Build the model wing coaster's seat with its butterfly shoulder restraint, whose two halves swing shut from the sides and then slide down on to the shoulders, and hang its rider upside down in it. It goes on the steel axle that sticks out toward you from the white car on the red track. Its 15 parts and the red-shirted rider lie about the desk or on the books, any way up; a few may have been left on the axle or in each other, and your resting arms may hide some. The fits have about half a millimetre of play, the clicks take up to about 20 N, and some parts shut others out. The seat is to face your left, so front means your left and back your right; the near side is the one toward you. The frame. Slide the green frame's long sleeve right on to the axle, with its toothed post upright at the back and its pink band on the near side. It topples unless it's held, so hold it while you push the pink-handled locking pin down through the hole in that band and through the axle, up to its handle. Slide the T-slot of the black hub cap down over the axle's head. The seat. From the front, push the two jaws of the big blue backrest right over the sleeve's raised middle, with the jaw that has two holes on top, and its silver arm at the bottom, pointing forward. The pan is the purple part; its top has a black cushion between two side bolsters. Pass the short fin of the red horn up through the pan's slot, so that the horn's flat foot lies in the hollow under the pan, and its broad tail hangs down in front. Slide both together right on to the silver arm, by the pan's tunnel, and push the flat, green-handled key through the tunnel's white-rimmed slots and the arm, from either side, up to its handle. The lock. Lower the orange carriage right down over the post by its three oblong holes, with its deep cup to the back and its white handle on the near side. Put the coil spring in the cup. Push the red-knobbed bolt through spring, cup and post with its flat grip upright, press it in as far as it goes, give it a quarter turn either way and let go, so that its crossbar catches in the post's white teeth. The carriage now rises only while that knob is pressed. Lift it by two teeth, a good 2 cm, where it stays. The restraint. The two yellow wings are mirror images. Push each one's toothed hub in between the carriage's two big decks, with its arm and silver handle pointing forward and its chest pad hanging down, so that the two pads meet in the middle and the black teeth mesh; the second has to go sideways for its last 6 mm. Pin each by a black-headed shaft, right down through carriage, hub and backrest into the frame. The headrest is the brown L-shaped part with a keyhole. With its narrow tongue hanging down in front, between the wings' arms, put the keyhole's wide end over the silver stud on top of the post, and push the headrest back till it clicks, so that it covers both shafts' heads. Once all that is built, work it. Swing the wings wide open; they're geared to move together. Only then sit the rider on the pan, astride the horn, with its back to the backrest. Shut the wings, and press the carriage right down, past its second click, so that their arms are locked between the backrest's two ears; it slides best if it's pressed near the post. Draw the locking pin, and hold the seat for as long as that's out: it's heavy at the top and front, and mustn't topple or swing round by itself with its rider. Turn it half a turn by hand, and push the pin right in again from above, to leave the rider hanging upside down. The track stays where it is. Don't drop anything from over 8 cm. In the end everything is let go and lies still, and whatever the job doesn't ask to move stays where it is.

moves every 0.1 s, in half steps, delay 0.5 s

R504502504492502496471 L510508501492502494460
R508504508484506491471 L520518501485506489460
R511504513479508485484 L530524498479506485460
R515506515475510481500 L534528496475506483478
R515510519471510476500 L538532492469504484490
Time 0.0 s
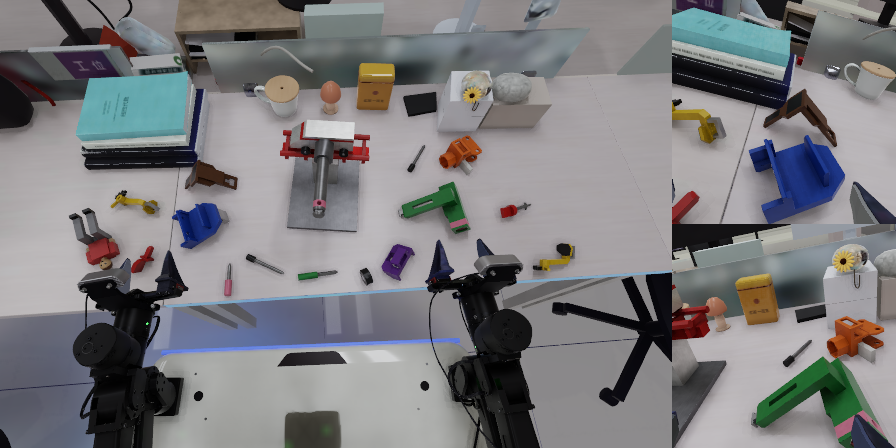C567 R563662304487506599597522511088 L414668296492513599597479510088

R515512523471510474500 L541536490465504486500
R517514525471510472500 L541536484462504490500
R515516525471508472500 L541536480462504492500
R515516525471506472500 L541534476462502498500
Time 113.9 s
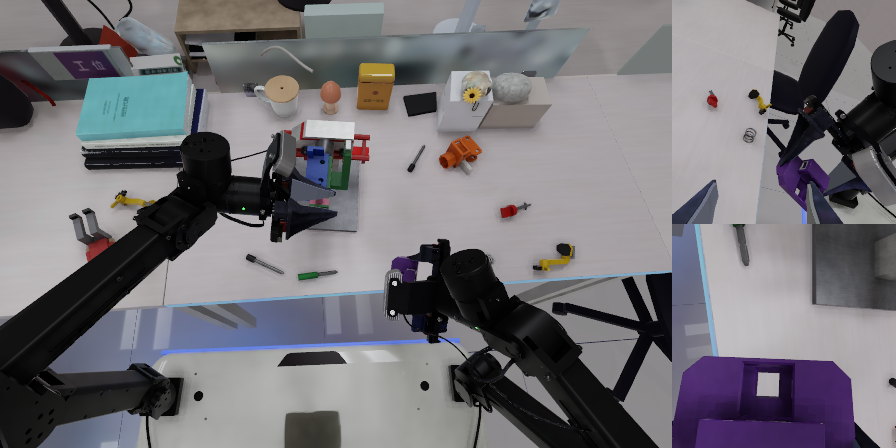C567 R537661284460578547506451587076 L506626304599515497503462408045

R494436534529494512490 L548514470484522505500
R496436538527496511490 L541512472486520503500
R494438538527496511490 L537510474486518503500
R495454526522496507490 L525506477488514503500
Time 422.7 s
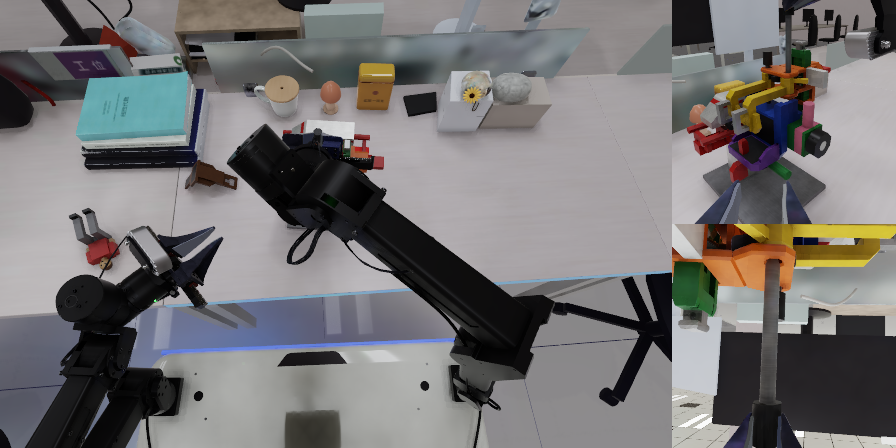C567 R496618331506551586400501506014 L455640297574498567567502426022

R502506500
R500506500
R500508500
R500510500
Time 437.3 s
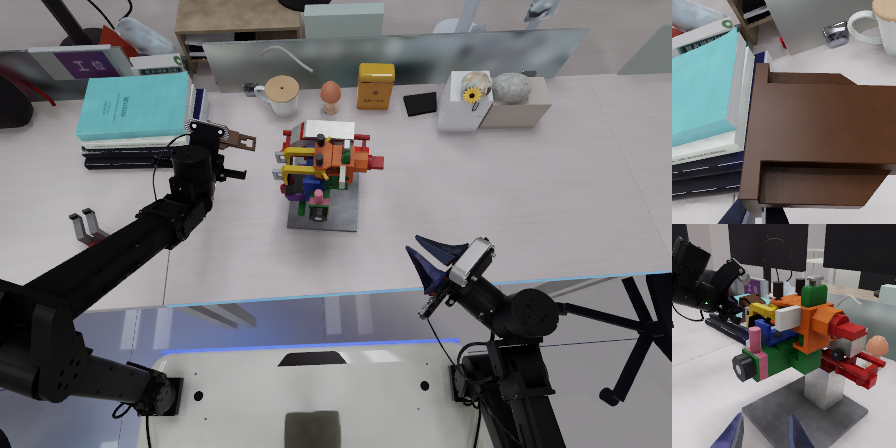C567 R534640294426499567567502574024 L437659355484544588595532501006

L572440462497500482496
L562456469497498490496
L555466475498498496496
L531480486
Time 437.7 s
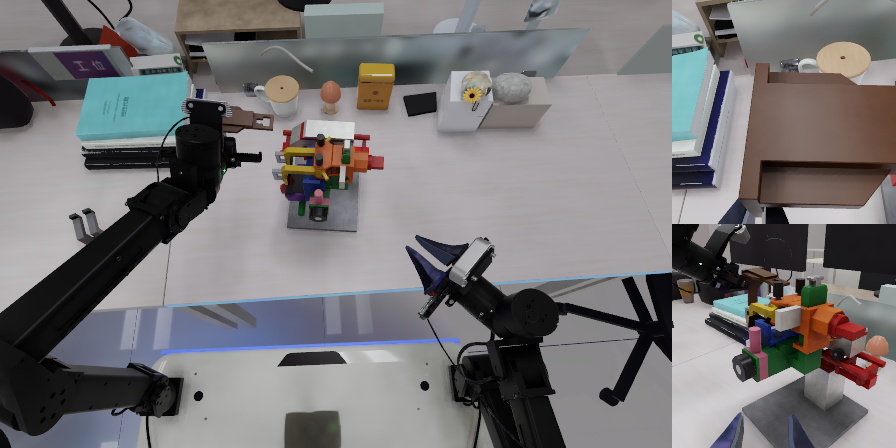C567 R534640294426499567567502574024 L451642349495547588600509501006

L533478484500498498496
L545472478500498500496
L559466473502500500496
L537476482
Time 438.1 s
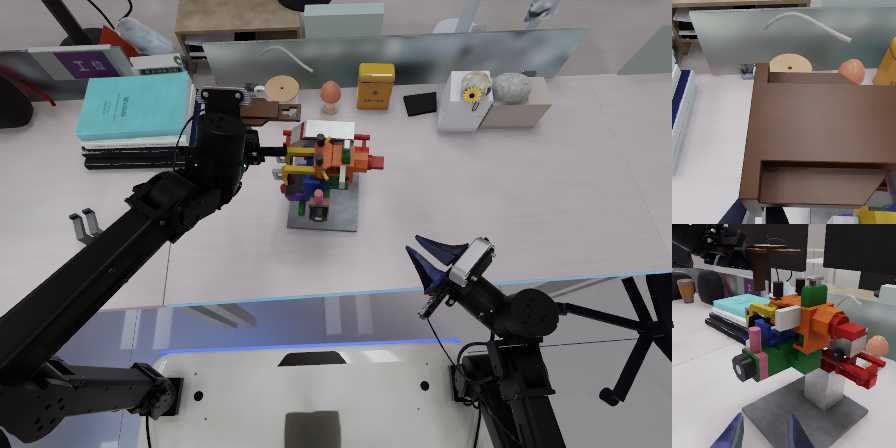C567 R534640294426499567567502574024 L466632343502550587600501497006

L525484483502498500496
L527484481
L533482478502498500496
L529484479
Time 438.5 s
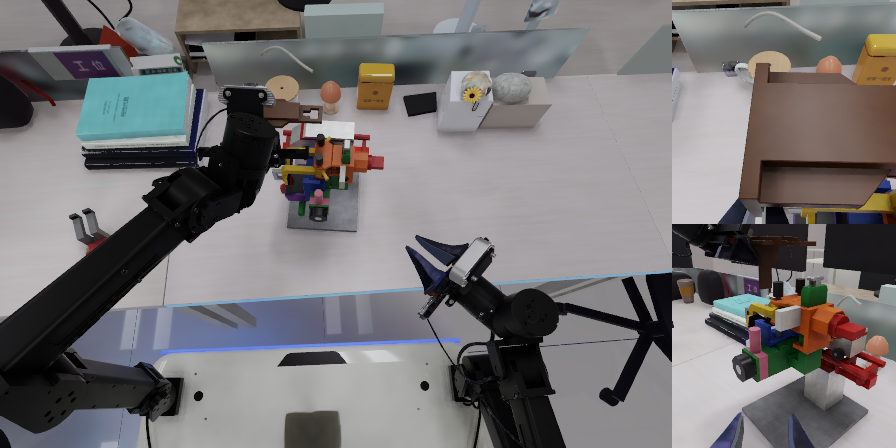C567 R534640294426499567567502574024 L477628339504550586600500495006

L511486489504498500496
L500498496
L496506500
L496504500
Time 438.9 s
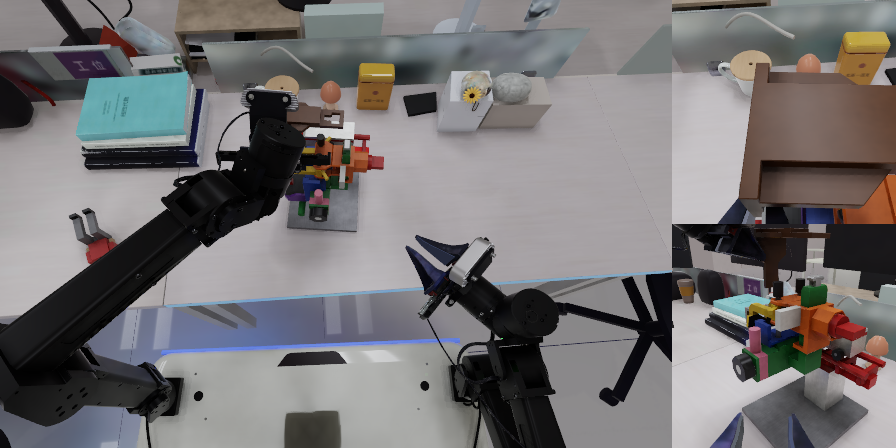C567 R534640294426499567567502574024 L484627335506551586600501493006

L498498498504496498496
L496496498506496496496
L496500498506496496496
L496500500504496498496
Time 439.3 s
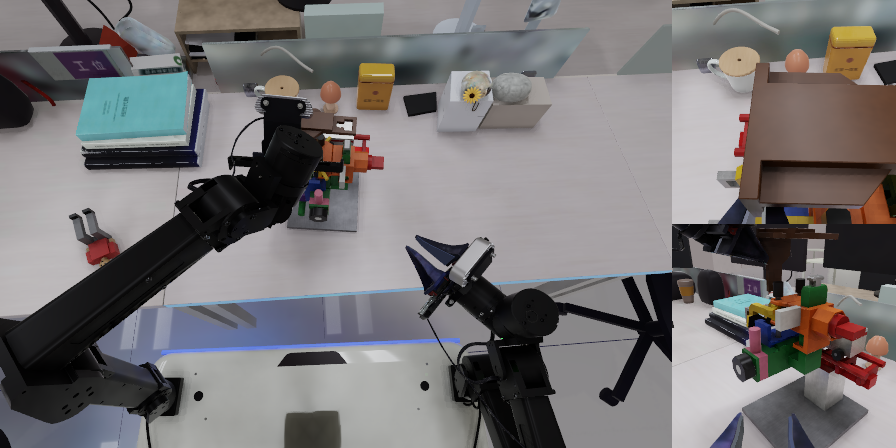C567 R534640294426499567567502574024 L486629334506552585600502492006

L496492500504496498496
L494488502506496496496
L494488502506496498496
L494486500504496498496
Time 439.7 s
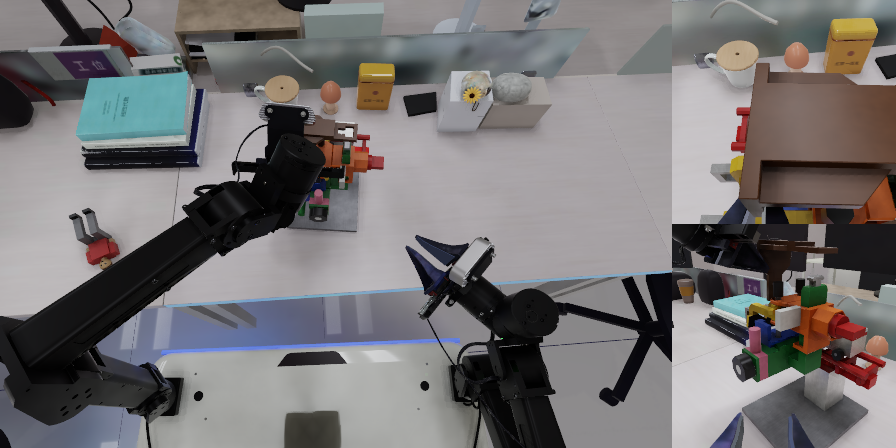C567 R534640294426499567567502574024 L487632333506552585600502492006

L494484500504496498496
L494484500504496498496
L494486500
L496490500
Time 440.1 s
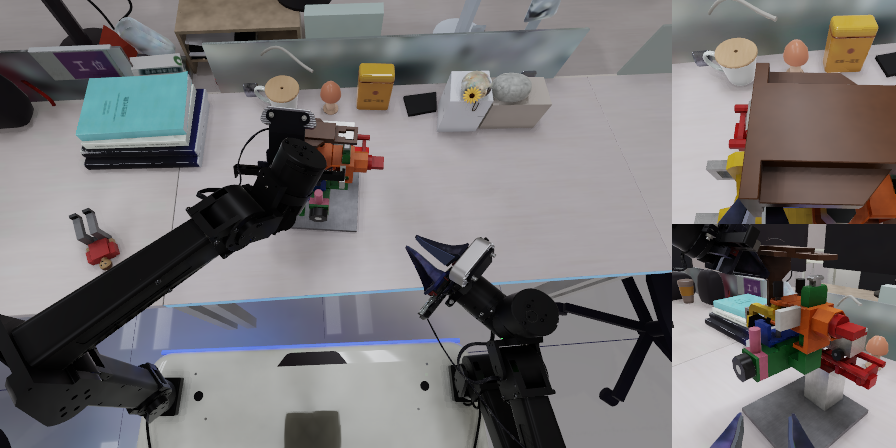C567 R534640294426499567567502574024 L487633333506552585600502492006

L498496500
hold
hold
L500500498
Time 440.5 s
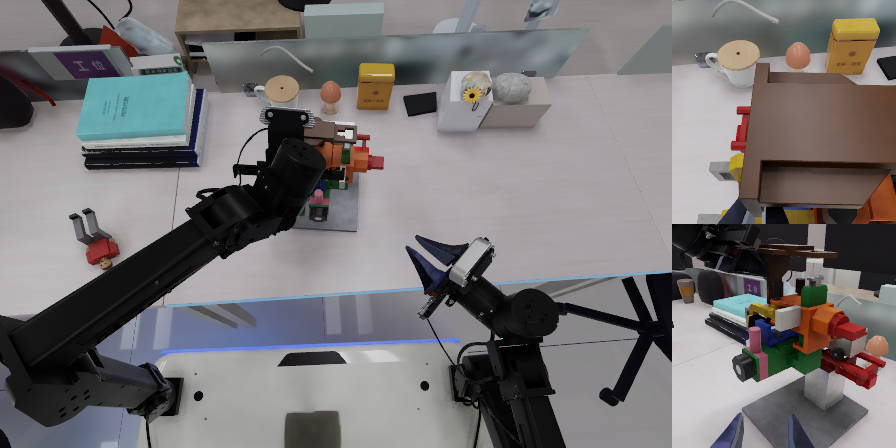C567 R534640294426499567567502574024 L487632333505550586600501493006

L500500496
L502500496
hold
L500508498
L500512500
L500514500
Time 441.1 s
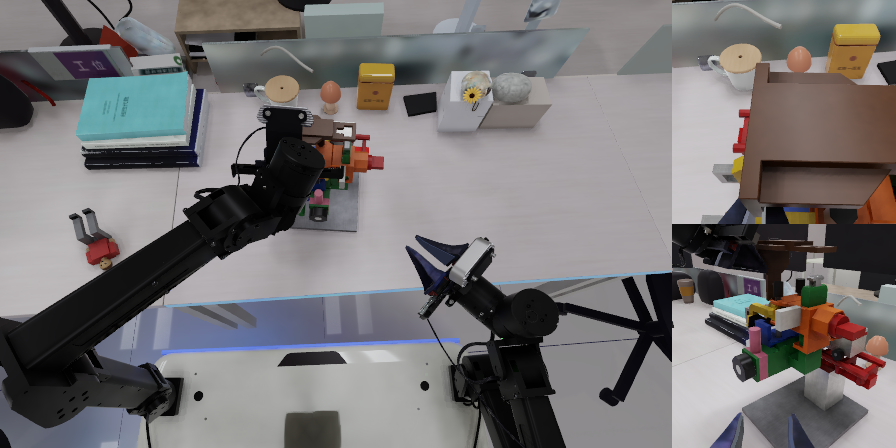C567 R534640294426499567567502574024 L487631333505550587600501494006

L500512500
L500510502
L502510502
L502512502
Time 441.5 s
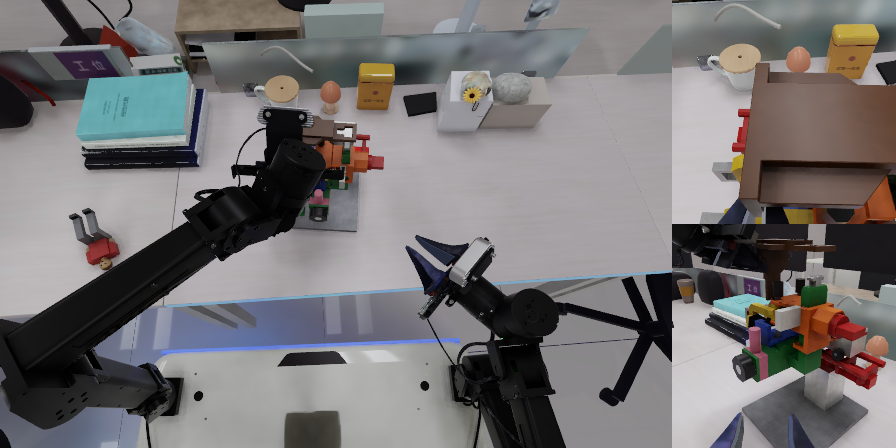C567 R534640294426499567567502574024 L487631333505550587600501494006

L500514502
L500512502
L500512500
L500512500
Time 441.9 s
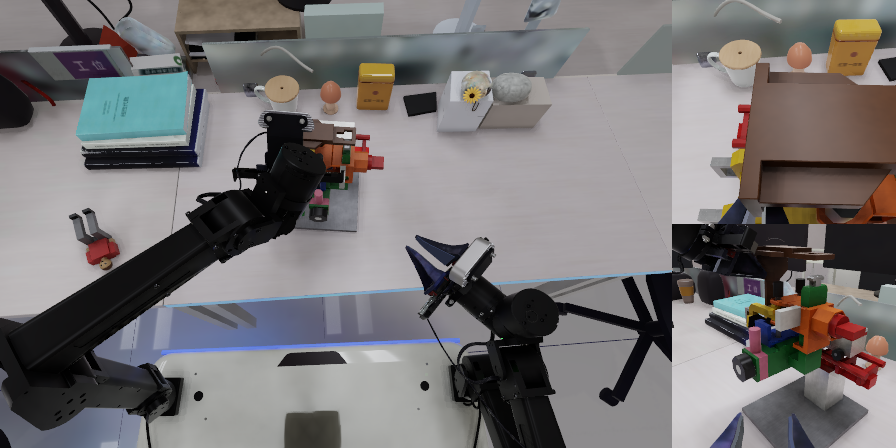C567 R534640294426499567567502574024 L487633333505550587600501494006

L500512502
L502514502
L502516502
L500516502
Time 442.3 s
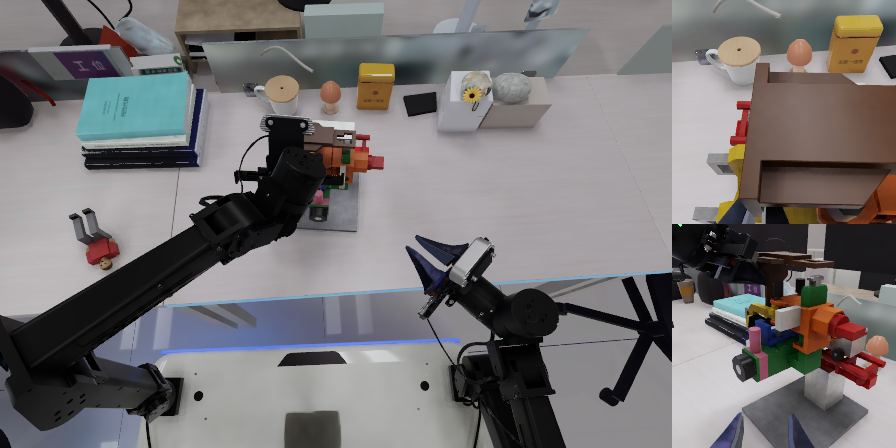C567 R534640294426499567567502574024 L487635333505550586600501494006

L500514502
L500516502
L500518500
L500512500
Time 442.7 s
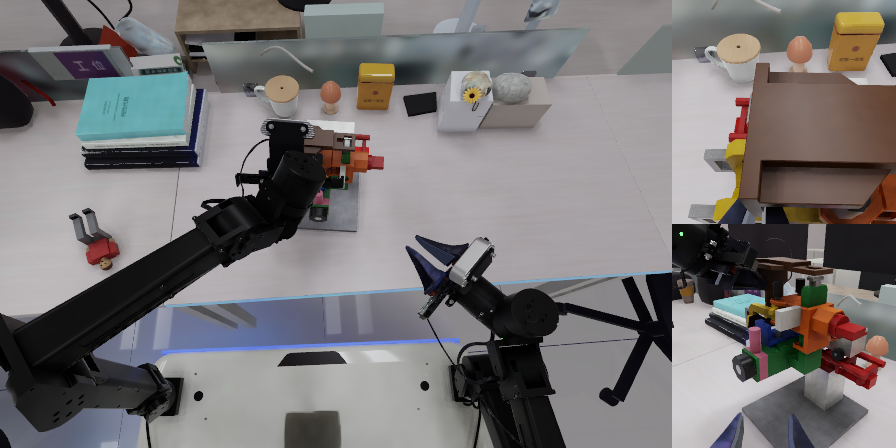C567 R534640294426499567567502574024 L487638333505550586600501494006

L500504502
hold
hold
L506502500
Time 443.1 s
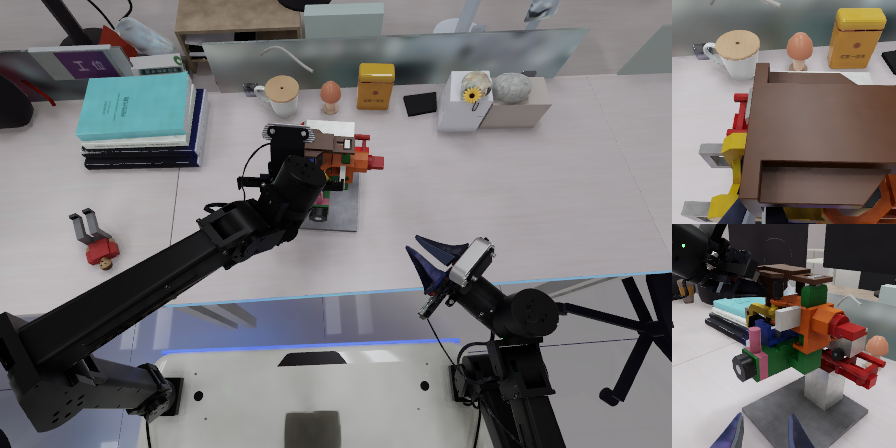C567 R534640294426499567567502574024 L487641333505550587600501494006

L510500501
L512500501500500502496
L512502501
L522502497498504502496
L532504496498508500496
L542504492496512496496
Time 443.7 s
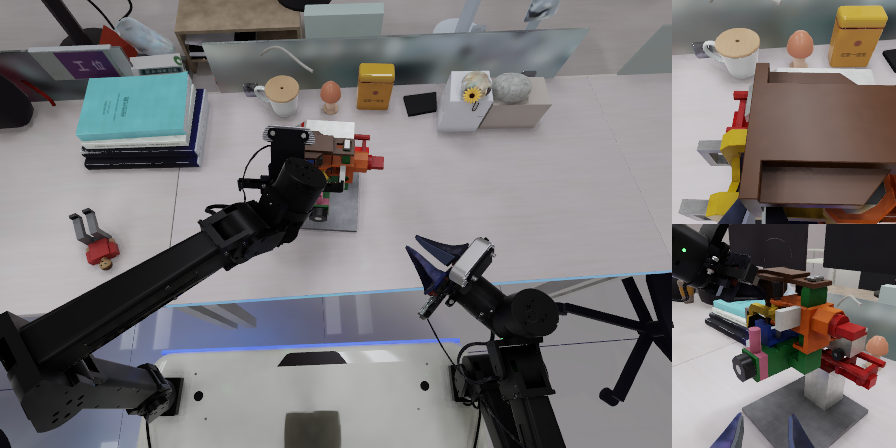C567 R534640294426499567567502574024 L487640333505550587600501494006

L545504490496514496496
L549504486496516494496
L549506484496518494496
L547504484494518492496
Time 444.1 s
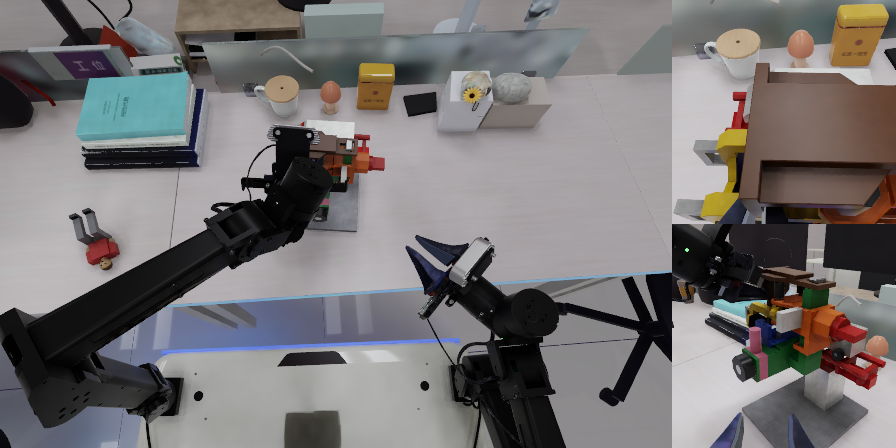C567 R534640294426499567567502574024 L489641332504550587600503493006

L547504486494518492496
L537504490496514494496
L528504493496512494496
L522504495498510494496
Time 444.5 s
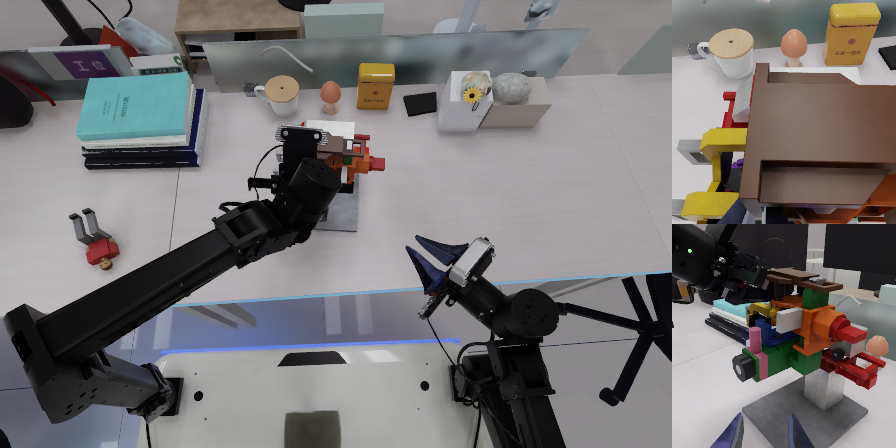C567 R534640294426499567567502574024 L491641332504550587600504493006

L522504495498510494496
L518502497498508496496
L512502499498504498496
L508502500
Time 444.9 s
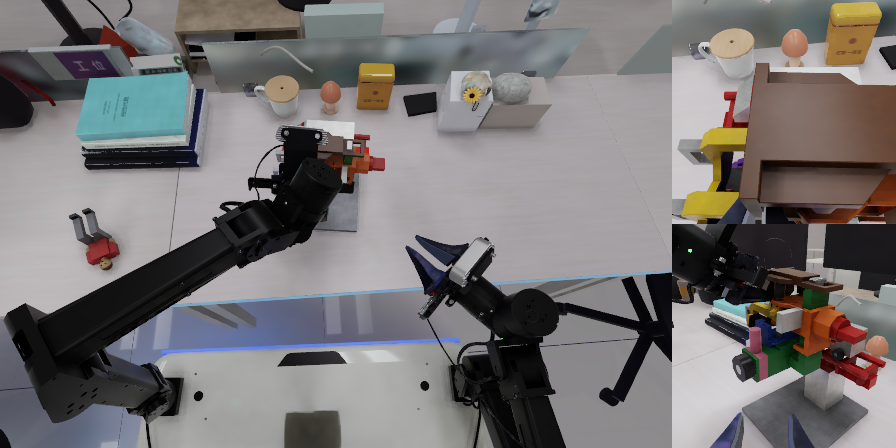C567 R534640294426499567567502574024 L491641332504550586600504494006

L502502502498502498496
L502502502
hold
L504502500
L506502500
L506502500
L504500500
L504500500
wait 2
